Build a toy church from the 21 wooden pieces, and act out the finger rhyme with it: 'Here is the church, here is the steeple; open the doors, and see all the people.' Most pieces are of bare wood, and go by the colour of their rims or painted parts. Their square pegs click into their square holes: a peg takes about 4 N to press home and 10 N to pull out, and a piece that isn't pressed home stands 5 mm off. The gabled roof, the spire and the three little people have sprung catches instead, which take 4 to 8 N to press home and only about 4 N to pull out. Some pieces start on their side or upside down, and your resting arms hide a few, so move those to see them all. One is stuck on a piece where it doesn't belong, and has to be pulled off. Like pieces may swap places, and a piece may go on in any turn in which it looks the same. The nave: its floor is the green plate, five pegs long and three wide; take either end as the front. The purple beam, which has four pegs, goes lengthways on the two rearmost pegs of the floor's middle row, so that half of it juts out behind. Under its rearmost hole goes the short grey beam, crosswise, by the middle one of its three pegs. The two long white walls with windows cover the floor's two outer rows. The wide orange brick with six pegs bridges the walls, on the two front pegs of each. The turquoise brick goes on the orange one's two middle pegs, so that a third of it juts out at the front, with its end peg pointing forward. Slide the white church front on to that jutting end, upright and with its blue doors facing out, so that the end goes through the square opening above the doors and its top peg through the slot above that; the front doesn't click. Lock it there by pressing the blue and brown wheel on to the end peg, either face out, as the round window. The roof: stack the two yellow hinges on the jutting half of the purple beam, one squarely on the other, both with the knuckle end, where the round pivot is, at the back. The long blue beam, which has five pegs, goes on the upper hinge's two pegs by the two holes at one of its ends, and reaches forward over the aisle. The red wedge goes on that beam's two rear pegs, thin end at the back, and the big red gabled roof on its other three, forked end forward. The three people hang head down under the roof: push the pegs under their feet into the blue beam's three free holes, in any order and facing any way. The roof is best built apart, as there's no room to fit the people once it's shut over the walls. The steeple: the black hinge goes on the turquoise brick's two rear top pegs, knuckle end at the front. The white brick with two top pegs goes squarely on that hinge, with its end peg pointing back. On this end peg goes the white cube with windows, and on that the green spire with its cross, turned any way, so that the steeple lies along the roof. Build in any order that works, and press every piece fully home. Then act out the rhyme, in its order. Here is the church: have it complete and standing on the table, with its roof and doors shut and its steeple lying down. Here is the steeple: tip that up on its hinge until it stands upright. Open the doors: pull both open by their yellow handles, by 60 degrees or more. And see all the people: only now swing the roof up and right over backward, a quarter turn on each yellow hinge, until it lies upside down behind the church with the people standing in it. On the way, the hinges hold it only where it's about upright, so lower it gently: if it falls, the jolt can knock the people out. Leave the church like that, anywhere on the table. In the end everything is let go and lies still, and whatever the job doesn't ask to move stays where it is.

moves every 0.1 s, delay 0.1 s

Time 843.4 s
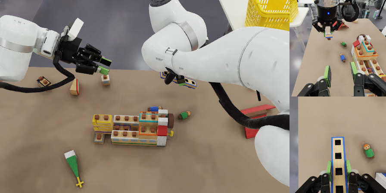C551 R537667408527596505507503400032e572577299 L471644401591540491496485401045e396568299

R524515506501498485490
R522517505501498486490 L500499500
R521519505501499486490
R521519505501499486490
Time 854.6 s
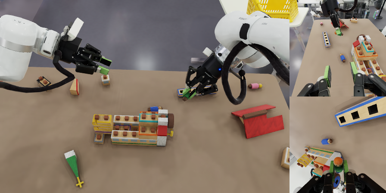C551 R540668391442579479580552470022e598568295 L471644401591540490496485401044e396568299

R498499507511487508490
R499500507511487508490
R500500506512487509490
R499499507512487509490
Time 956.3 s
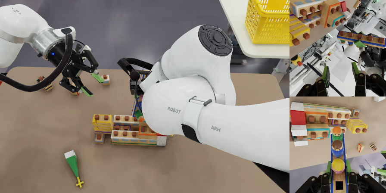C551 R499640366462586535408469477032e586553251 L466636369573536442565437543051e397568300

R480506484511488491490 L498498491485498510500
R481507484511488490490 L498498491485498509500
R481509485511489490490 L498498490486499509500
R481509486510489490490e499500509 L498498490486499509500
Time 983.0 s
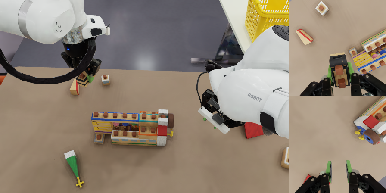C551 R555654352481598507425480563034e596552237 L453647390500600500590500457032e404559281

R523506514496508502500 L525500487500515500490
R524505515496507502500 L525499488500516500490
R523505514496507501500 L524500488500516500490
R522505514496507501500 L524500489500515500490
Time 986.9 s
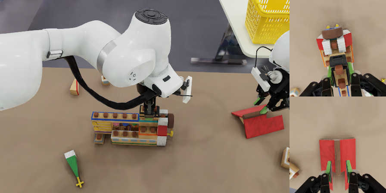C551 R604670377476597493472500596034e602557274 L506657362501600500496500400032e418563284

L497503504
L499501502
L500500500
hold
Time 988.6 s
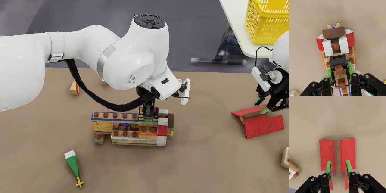C551 R604670377476597493472500596034e602557274 L505661363501600500496500400032e418564285

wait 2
L500504500
L500507500
L500509500
L500510500
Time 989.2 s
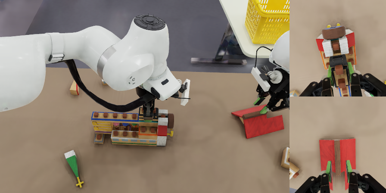C551 R604670377476597493472500596034e602557274 L505661363501600500496500400032e418564285

L500509500
L500507500
L500500500
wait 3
R499506498499501501500 L500500500500500500514
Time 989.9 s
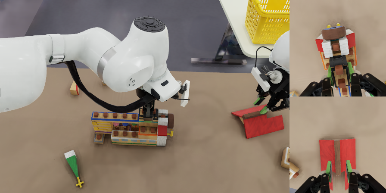C551 R604670377476597493472500596034e602557274 L505662363501600500496500400032e418564285

R498511497 L500500500500500500512
R497519496 L500500500500500500512
R495521498 L500500500500500500505
R495517498 L500490500
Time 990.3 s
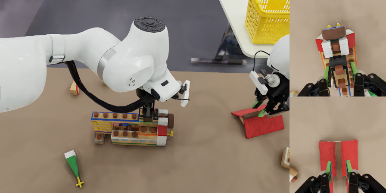C551 R603675376475596492473500596034e602557276 L505662363501600500496500400044e418564285

R497511499 L500483500
R498505499 L499480499
R499503499 L499490498
R499502499 L500494498
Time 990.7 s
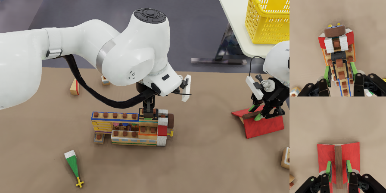C551 R602680376475596493473500596034e602558278 L505656363501600501497501400044e418563284

L500493499
L500490499
L499490499
L499492498
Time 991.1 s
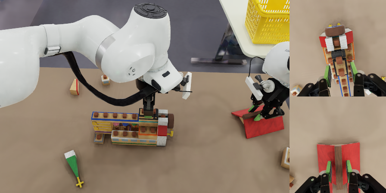C551 R602680376475596493473500596034e602558278 L505654363501600501497501400044e418563284

L500492498
L500492498
L500495499
L499498499
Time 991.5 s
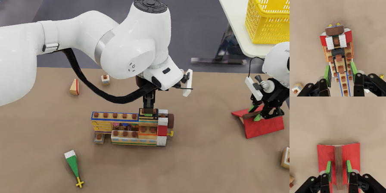C551 R602680376475596493473500596034e602558278 L505651363501600501496501400044e417563283

hold
hold
R500500500500500500466 L496501501500500499540
R500500500500500500466 L493502502500500499540
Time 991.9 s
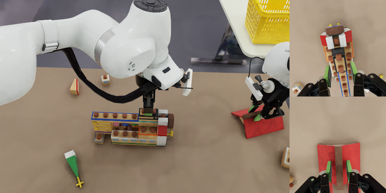C551 R602680376475596493473500596033e602558277 L505651363501600501496501400045e417563283

R500500500500500500468 L486504508500501499537
R500500500500500500477 L482506510500501498528
R501503500500500500484 L478507513500501497518
R500503500500500500485 L477508513500501497509
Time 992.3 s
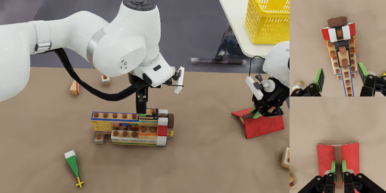C551 R602679376475596493473500596015e602558277 L499653367502600500496500400079e415562283

R500499500500500499485 L477507513
R500494500500500499485 L478507514500501498500
R496480499 L478507513500501497500
R491467499 L477507513500500497500
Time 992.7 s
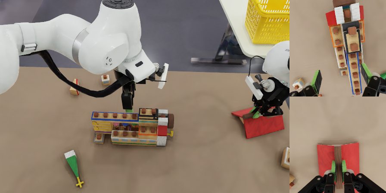C551 R602678376475597493473500596015e601557276 L490656373505600500494500400084e412561283

R493474499 L487504507
R490479498499501500490 L491503505500501499500
R486480498 L491503505
R479468498500502500490 L484505510500500498500
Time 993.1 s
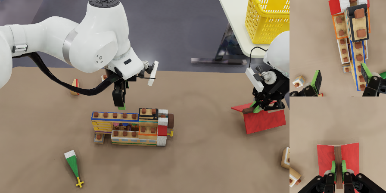C551 R598668375475597493474500597015e601556271 L484658377507600500494500400084e411561283

R478464497 L485505510
R481470496500502499490 L487505508500501498500
R480472498 L487504507
R486480499 L491503506
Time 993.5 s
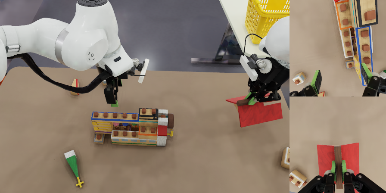C551 R589656375474596494477499597015e599554265 L478660381509600499493500400084e409561284

R487480498499501500490 L492503506500500498500
R485477498499502500490 L492504506
R477468498 L486505509
R484476498 L491504506
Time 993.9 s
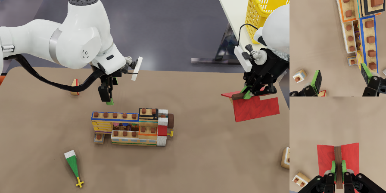C551 R583649374474596494478500598015e598553262 L475661383510599499493500400084e408561285

R486482498500502499490 L492503506500501498500
R483481498 L488504508
R477476497500502499490 L485505510
R476481496 L485506510500501498500
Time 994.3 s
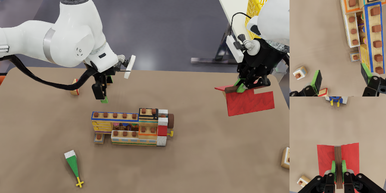C551 R574638373474597495480500598015e597553259 L469662387512599499493499400084e407561286

R477490497500502499490 L485506511
R471495497500502500490 L479507514500501498500
R470496497501503500490 L480507514500501498500
R473498497 L483506512
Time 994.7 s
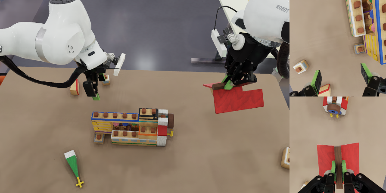C551 R564635372475597495482500598015e596552257 L462665391513599498491499400084e406562288

R473499497500502500490 L481506513500500498500
R471499496500503500490 L482506513500500497500
R472499498 L483506513
R471499498501502500490 L482506512500501498500
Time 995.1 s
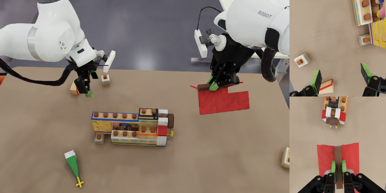C551 R553634371474597496486500599015e595552257 L454667396516599498491499400084e404563291

R471499498500503500490 L483506512
R471498498 L483506512500501498500
R471498498500502500490 L483506512
R471498498500502500490 L484505511500501498500
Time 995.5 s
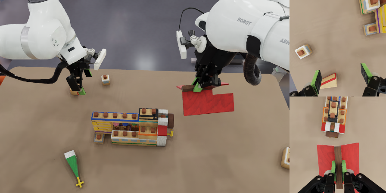C551 R541635369474597497489500599015e593553258 L447670401518598498490499401084e403565294

R472498498500503499490 L484505511500501498500
R472498498 L484505510
R471498499501502499490 L484505511500500498500
R471499498501502500490 L485505510
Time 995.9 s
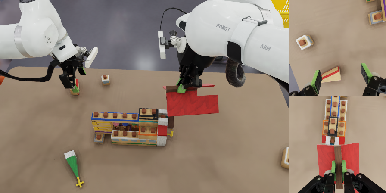C551 R529634368474597498492500600015e591553260 L440672406520598498489500401084e401567298

R472499499501503500490 L485505510500501498500
R473500498 L485505510
R472500499500502499490 L486504510499501498500
R472503498500502499490 L486504509
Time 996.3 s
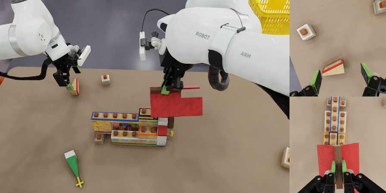C551 R515635367474597499495499600015e589554262 L433675410523597497488500401084e399569301

R472505499501502500490 L487504509500500498500
R473508499501503500490 L488504509
R474508499 L489505508500501498500
R473508499500502499490 L491506507
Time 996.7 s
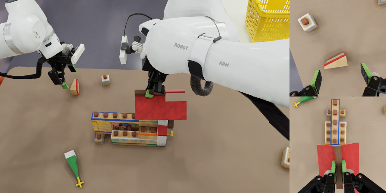C551 R504638366474596500498499600015e586555266 L427676414524597497488500401084e397571304

R472507499500502500490 L494507505
R473506499501502500490 L497506504
R473506498501502500490 L497505504
R484503500 L497503503
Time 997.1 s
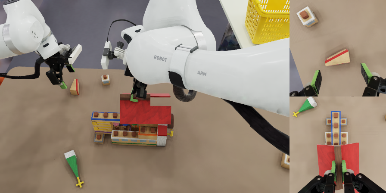C551 R493642365474596501501499600015e583557271 L425679416525597496487499401084e396573306

R487505501500502500490 L499502502
R489505502 L501502501
R485507500 L501502501
R489507500 L501502501
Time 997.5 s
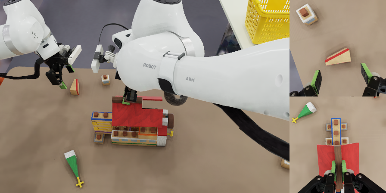C551 R487645364474596501503499600015e581558274 L424680416525597496487499401084e396574307

R496506502
R498506502 L501501501
R497506501
R497505501 L501502501
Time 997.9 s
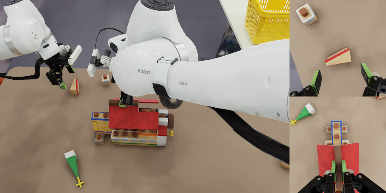C551 R485648364474596501503499600015e580559276 L424680416525597496487499401084e396574307

R498504501
R499505501 L500502500
R499504501
R500501501
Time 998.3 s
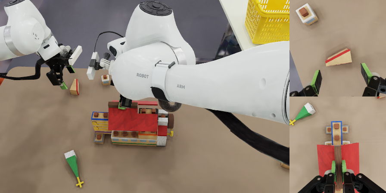C551 R484651364474596501503499600015e580560276 L425681416525597496487500401084e396574308

R500498502
R500497502
R500497502
R500498501
hold
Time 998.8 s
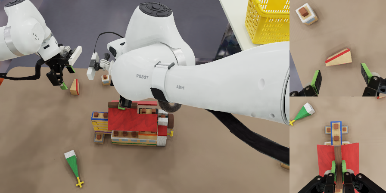C551 R484651364474596502503499600015e580560276 L425681416525597496487500401084e396574308

hold
hold
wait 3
R500500499500501500490
R500501497499502501490
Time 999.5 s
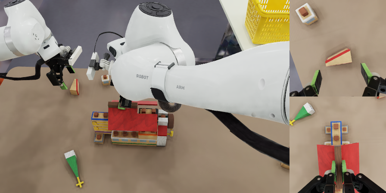C551 R484651364474596502503499600015e580560276 L425681416525597496487500401084e396574308

R500503497
R500503498
R499506500
R499508500
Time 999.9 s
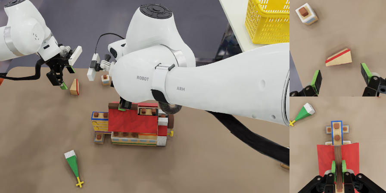C551 R484651363474596501505500600015e580560276 L425681416525597496487500401084e396574308

R499511500
R499510501
R499505501
R499504501
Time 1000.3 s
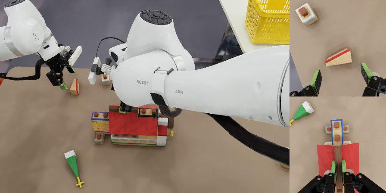C551 R484655363473596501505500600015e579560277 L425681416525597496487500401084e396574308

R500504500
R500505500
R500505500
R500505501
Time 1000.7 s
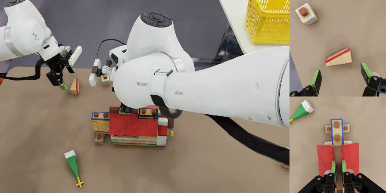C551 R485656363473596501505500600015e579560277 L425681416525597496487500401084e396574308

R500507501
R499505501
R500503500
R500503500
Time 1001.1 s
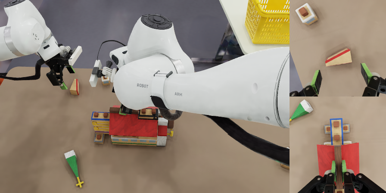C551 R485657364473596502505500600015e579560278 L425681416525597496487500401084e396574308

R500503500
R500503500
R500503500
R500503500
R500503500
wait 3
R500502500
R500505500
R500507500
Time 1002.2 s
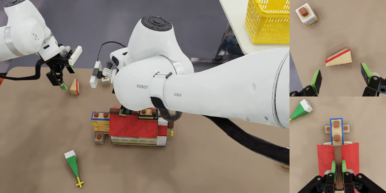C551 R485658363473596501504500600015e579560278 L425681416525597496487500401084e396574308

R500509500
R500508500
R500508500
R500509500
R500510500
R500510500
R500510500
R500510500
R500510500
R500510500
R500510500
R500510500
R500510500
R500510500
R500510500
R500510500
R500510500
R500510500
R500510500
R500510500
R500505500
R500501500
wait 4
R500500500500500500514 L502506502500500499500
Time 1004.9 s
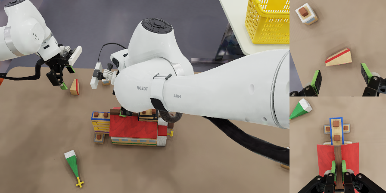C551 R485660364473596502505500600015e579561278 L425681416525597496487500401084e396574308

R500499500500500500511 L504512503
R500499500500500500511 L507521503
R500499500500500500505 L508523502
R498498500 L505515501
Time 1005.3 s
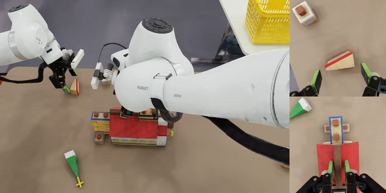C551 R485660364473596501505500600026e579561278 L426687417526596496487500401084e397576309

R500492500 L502510500
R502487500 L502507500
R504485499 L503509500
R503492499 L502506502
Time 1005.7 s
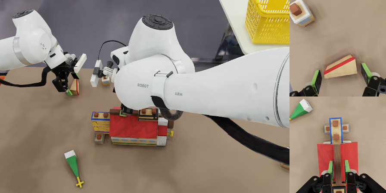C551 R485657364473596502505500600026e579560277 L427691417526597496487500401084e397577311

R502495499 L501501502
R502495500
R502491500
R502490499
